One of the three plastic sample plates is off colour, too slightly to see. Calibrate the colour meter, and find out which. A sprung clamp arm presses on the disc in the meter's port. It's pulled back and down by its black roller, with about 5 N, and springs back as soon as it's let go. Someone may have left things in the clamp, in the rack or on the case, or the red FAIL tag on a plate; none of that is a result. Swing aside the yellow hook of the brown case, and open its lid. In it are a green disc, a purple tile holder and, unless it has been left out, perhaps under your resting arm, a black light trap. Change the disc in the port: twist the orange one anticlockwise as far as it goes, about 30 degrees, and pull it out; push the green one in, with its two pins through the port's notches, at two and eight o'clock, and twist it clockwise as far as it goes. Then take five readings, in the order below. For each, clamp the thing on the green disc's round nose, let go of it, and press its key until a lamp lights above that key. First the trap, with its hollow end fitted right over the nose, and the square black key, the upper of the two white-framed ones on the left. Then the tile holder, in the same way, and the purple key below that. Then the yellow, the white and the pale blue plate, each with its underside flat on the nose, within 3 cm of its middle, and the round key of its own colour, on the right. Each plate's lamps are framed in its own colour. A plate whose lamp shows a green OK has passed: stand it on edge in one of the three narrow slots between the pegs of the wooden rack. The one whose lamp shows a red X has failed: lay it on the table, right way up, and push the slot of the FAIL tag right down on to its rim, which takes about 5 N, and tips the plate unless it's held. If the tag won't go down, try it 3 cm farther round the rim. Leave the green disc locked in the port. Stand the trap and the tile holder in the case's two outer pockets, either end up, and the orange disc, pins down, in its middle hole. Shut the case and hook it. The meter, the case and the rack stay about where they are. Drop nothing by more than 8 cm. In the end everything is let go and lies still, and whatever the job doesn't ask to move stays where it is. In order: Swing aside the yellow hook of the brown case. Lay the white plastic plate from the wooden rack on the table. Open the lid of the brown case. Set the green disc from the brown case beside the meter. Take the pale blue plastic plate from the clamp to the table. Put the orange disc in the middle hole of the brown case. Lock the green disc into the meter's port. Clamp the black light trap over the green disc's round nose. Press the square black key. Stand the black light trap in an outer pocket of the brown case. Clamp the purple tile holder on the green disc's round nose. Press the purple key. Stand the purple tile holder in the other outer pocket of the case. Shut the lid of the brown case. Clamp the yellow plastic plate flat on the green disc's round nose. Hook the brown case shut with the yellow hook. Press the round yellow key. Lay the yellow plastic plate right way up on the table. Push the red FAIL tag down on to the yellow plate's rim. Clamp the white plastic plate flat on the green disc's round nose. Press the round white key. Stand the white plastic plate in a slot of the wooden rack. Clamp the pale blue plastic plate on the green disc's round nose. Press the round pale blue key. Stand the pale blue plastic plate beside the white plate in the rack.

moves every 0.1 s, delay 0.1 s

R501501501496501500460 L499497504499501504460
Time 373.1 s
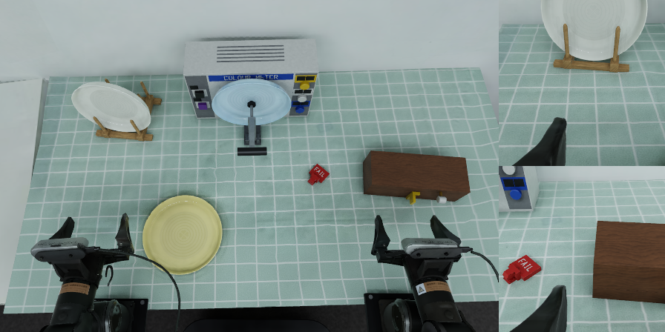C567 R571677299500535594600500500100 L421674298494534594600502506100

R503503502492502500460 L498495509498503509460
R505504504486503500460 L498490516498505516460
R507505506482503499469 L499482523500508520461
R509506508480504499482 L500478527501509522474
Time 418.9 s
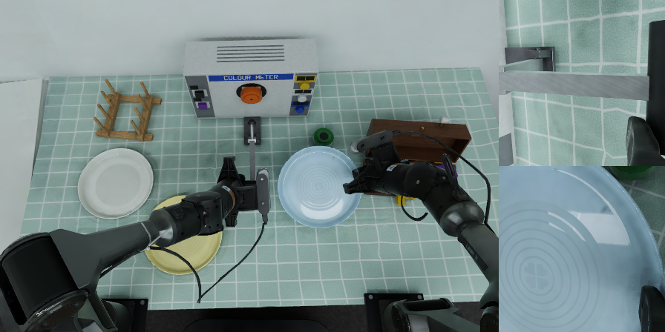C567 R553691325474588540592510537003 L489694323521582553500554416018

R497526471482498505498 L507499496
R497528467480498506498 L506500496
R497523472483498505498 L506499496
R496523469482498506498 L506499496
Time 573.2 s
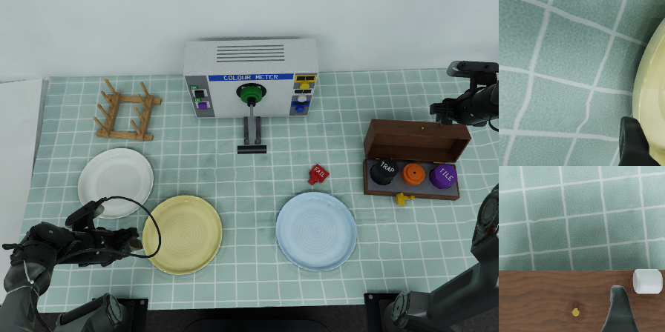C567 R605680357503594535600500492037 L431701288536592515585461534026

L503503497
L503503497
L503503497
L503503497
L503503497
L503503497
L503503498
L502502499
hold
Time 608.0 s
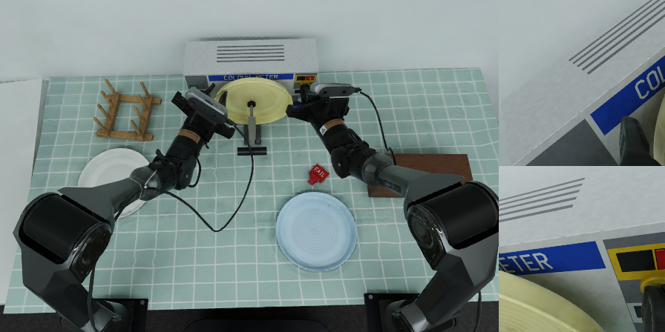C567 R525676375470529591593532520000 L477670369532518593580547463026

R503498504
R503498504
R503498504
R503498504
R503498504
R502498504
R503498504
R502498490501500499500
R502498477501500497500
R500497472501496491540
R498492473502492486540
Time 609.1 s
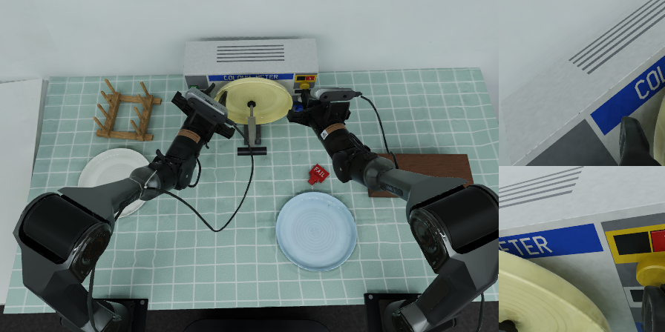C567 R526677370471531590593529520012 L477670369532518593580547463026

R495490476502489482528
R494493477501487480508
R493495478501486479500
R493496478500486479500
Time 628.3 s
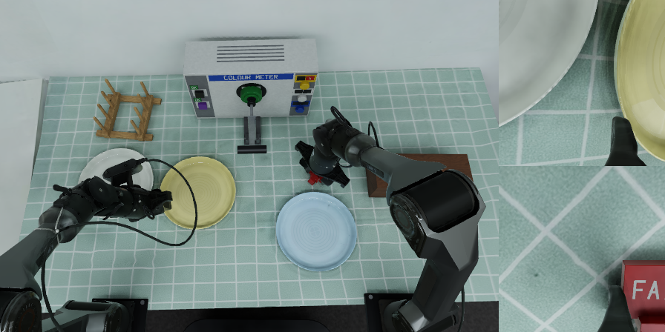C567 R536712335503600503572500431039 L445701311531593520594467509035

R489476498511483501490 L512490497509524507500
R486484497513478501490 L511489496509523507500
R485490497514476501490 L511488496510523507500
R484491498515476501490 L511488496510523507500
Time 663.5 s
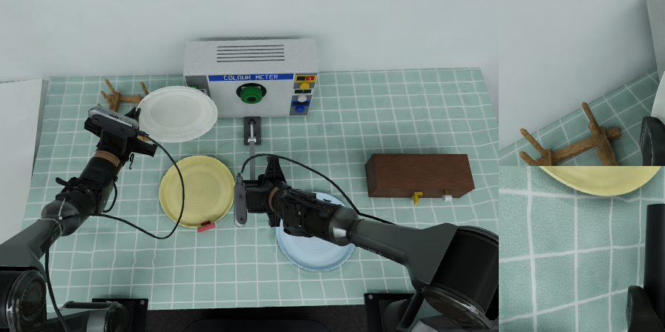C567 R501694323474581553499445583018 L436668357520529594588538470002

R500511496497500500490 L537472520513513505498
R500511496497500500490 L536472519512513504498
R500512496497500500490 L537481513510509502498
R500512495497500500490 L537491508507505500498
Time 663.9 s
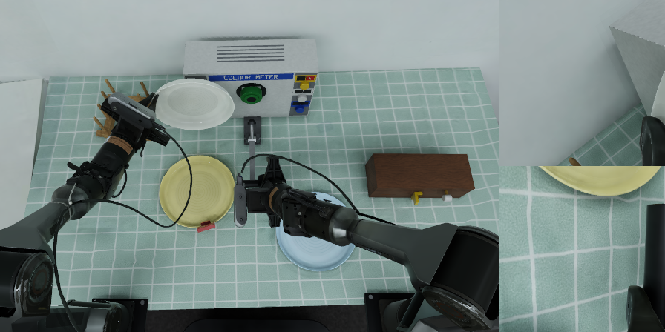C567 R501694323474581553499445583018 L447664363530523593581545463002

R500511495497500500490 L540498505505502498498
R500511496497500500490 L541500505505500497498
R500512496497500500490 L538497505505499496498
R500512495497500500490 L535496505505499497498
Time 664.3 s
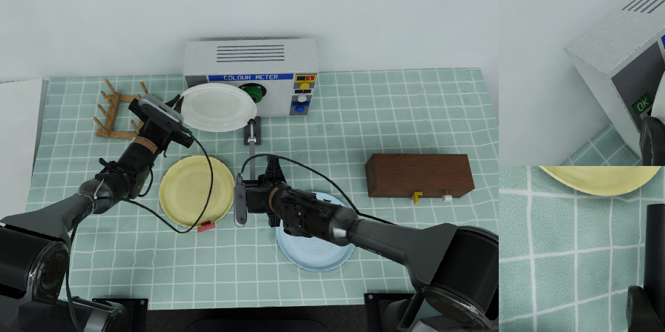C567 R501694323474581553499445583018 L460669363532523592579547460002

R499511495497500500490 L531494505505499497498
R500511495497500500490 L528493505505499497498
R500512496497500500490 L524492505505499497498
R500512496497500500490 L517490504505499496498
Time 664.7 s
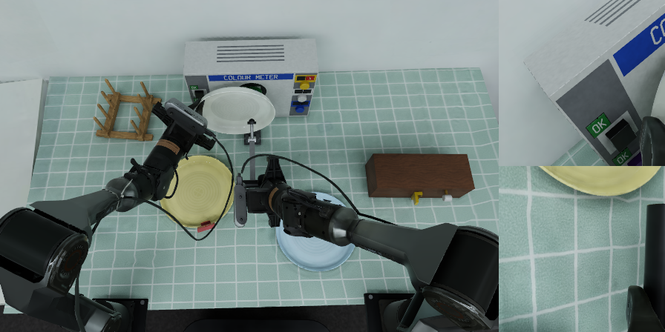C567 R501694323474581553499445583018 L469673363532523592579547460002

R500511496497500500490 L514488506505499496498
R500512496497500500490 L513487507505499496498
R500512495497500500490 L513487507505499497498
R499511495497500500490 L512488506505500497498
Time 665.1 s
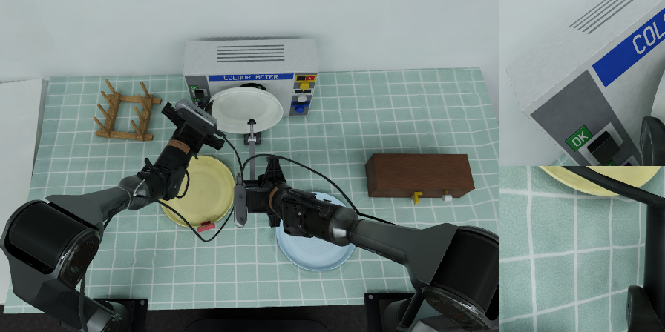C567 R501694323474581553499445583018 L473674364531523592579547461002

R500511495497500500490 L511488506505500497498
R500512496497500500490 L510487507505500496498
R500512496497500500490 L510487506505499496498
R500511496497500500490 L508485505505499496498
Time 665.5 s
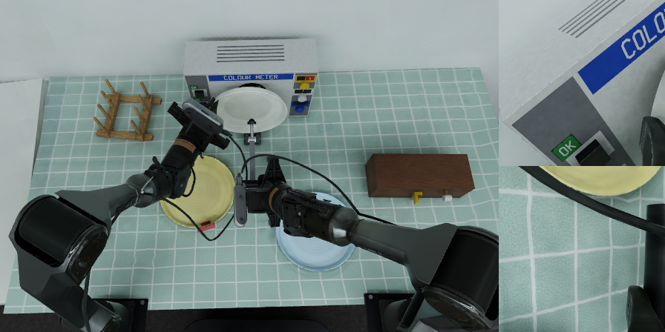C567 R501694323474581553499445583018 L475675366532523592579548461002

R500511495497500500490 L506485504504499497498
R500512495497500500490 L504484503504500497498
R500512496497500500490 L504485503504500497498
R500511496497500500490 L504486502504500496498
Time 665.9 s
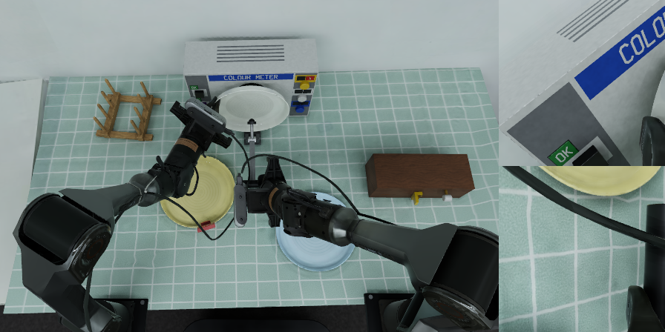C567 R501694323474581553499445583018 L476675366531522592579548462002

R500511495497500500490 L504486502504500496498
R499511495497500500490 L504485503504500496498
R500511496497500500490 L504485503504500496498
R500511496497500500490 L504485502504500496498
R500511496497500500490 L504485502504500496498
R500511496497500500490 L504486502504500496498
R500512495497500500490 L504486502504500496498
R500512495497500500490 L504485502504500496498
R500511495497500500490 L504485502504500496498
R500511496497500500490 L504485502504500496498
R500512496497500500490 L504485502504500496498
R500511496497500500490 L504485502504500496498
R500511495497500500490 L503487502503500497498
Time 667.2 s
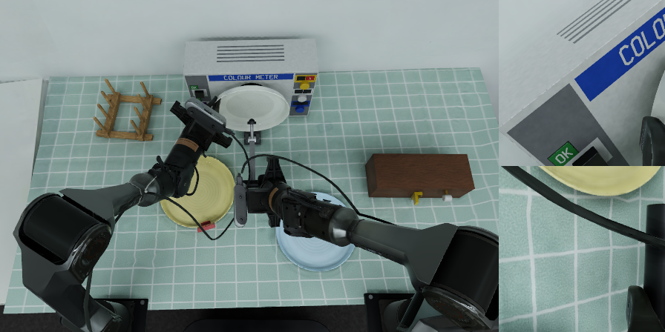C567 R501694323474580553499445583018 L476674366531521593579547462002

R499511495497500500490 L502490502503500498498
R500512495496500500490 L501493501
R500512496497500500490 L500494500
R500511496497500500490 L501495500
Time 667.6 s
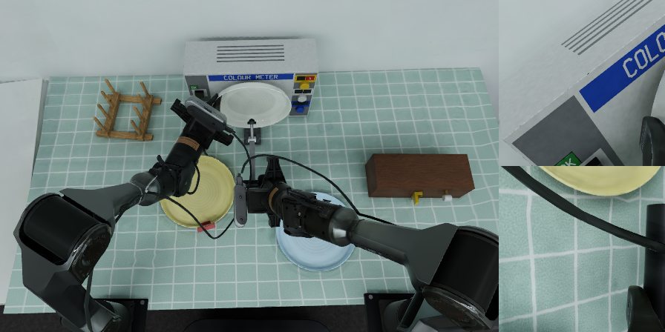C567 R501694323474580553499445583018 L476673367532519593580547463002

R499511495497500500490 L501495500
R499511495497500500490 L501495500
R500511496497500500490 L500495500
R500511496497500500490 L500495500
R500500501498500500490 L500495504501501500498
R500489507500500500490 L500495508501502500498
R499478514502500500490 L499495508
R499472519503500500490 L499500505
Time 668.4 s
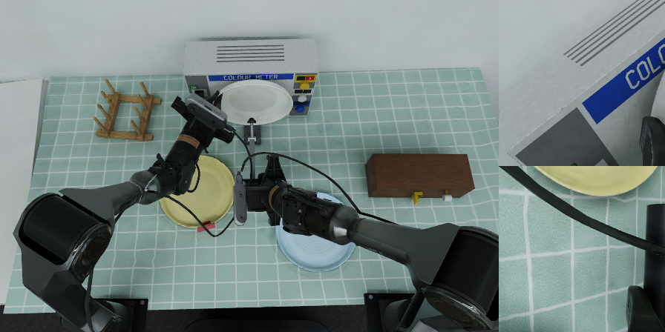C567 R501691324474580554499444583018 L477670368533517593580547463002

R499477517503500500490 L499504502
R499483515 L499505501
R499489512501500500490 L498504501
R500493509 L498504501
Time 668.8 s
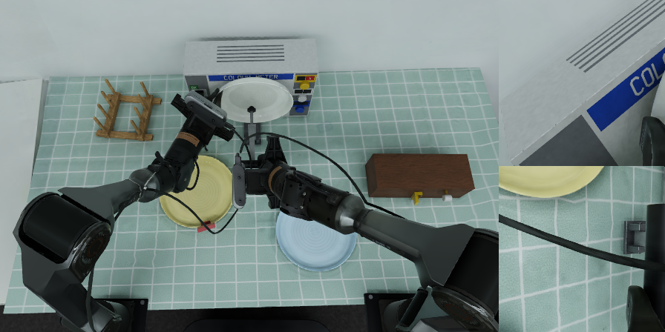C567 R501681332474577558499439580018 L477670368534517593580547463002

R500497505500500500490 L499504501
R500501501 L499504501
R500502500 L498503501
R500501501 L498503501
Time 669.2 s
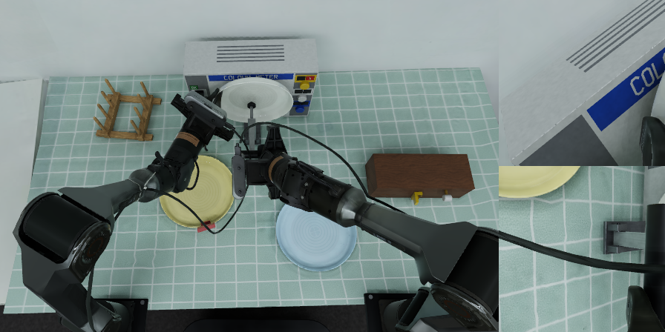C567 R501679335474576560499438578018 L477670368534517593580547463002

R500501501 L499504501
R500501501498500500490 L499504501
R500499502 L499503501
L499503501
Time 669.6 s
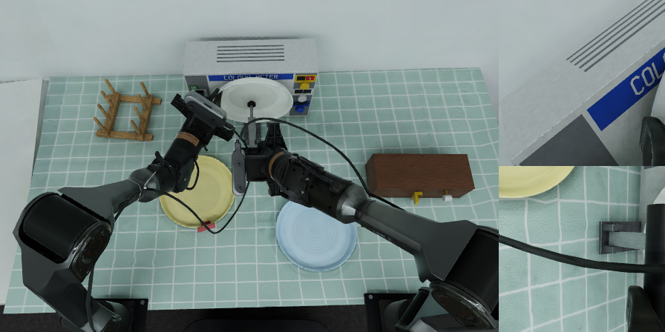C567 R501678336474576559499439579018 L477671368534517593580547463002

L499503501
R499500501500500500523 L499504501
R499500501500500500523 L499503501
R499500500500500500517 L499503501
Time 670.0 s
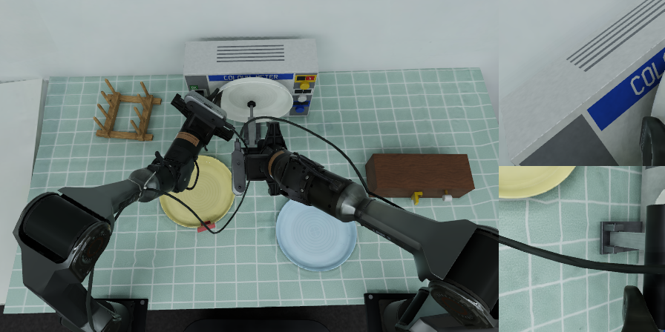C567 R501678336474577559499439579038 L477671368534517593580547463002

L499504501
L499503501
L499503501
L499503501
L499503501499500501524
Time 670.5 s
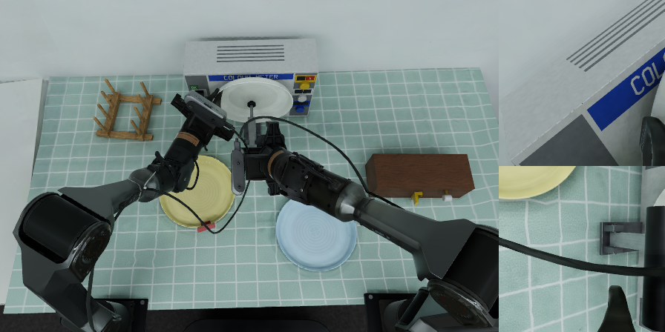C567 R501678336474577559499439579039 L477671368534517593580547463002

L499503501499500501524
L499504500499500501516
L499505499
L499505499
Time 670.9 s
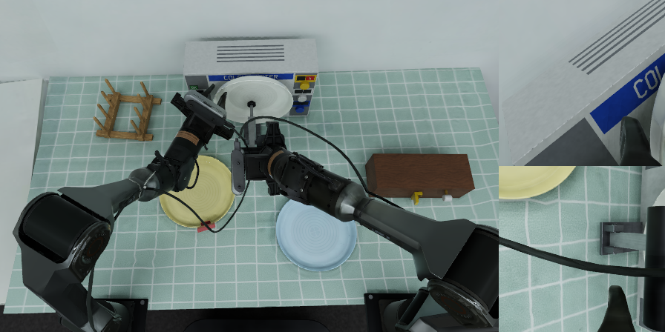C567 R501678336474577559499439579039 L477670369533516593580547463026

L499505499
L499505499
L499505499
L499505499
L499505499
L499504499
L499504499
L499504499
L500504499
L500504499
L500504499
L500504499
L500504499
L500504499
L500503499
L500502499
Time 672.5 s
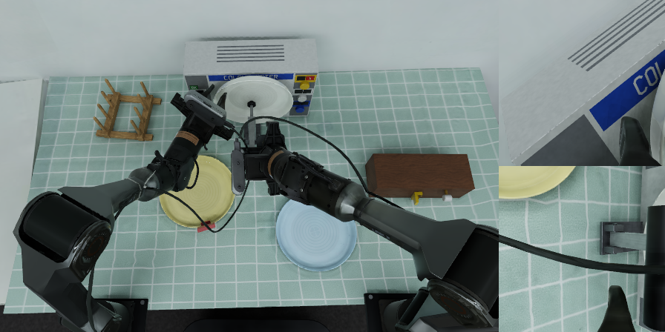C567 R501678336474577559499439579039 L477671369533517593580547463026

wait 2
R506490492500501502500
R511480484499502503500
R519483486498506509461
R523491491496510515461
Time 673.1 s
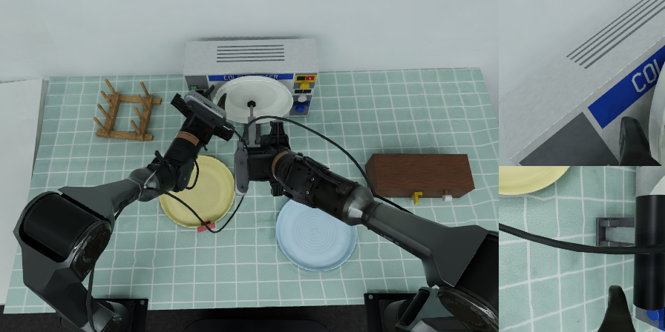C567 R504673333473576559502439579024 L477671369533518593580547462026

R522501500495513519476
R519504507495514522500
R513504513496514524500
R509504517497514525500
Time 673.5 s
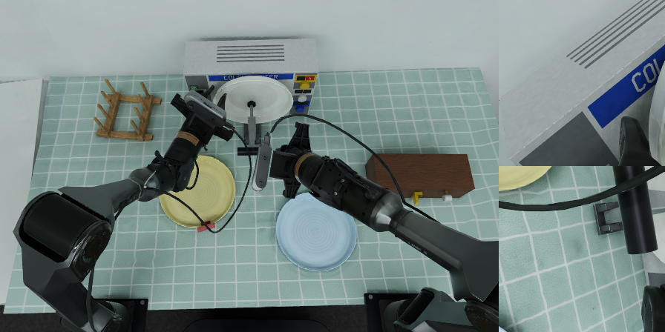C567 R511675335467573560524445580000 L477671369533518593580547462026

R506504521498515525500
R504504523499515525500
R504507524499515524500
R504510524498515524500
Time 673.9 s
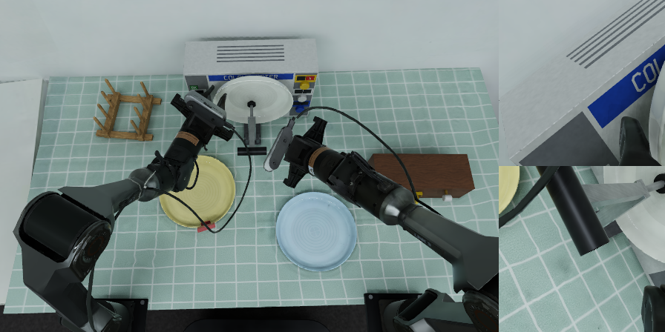C567 R514676342460565565549455575000 L477671369533518593580547462026

R505510523498515523500
R506509522498515523500
R508508521499516523500
R509508520499516523500
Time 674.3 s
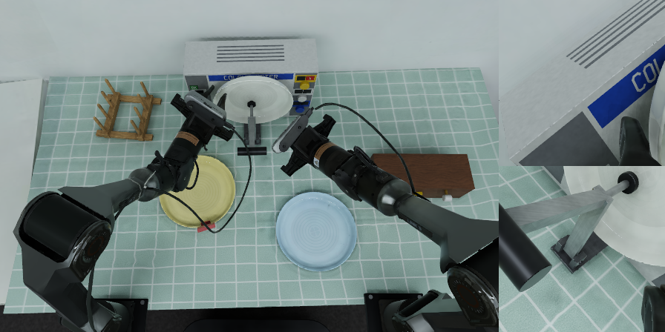C567 R515680349457556570569471566000 L477671369533518593580547462026

R510508519499516523500
R511508520500516523500
R512508520500517522500
R512508520501517522500
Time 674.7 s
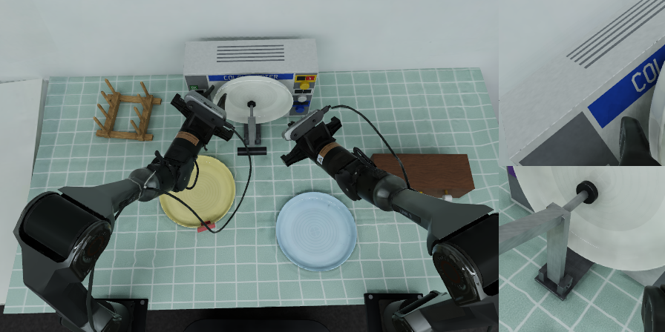C567 R518682355457547577584489553000 L477671369533518593580547462026

R513508521501517522500
R514509521501517522500
R514509520501517522500
R514508519501517522500
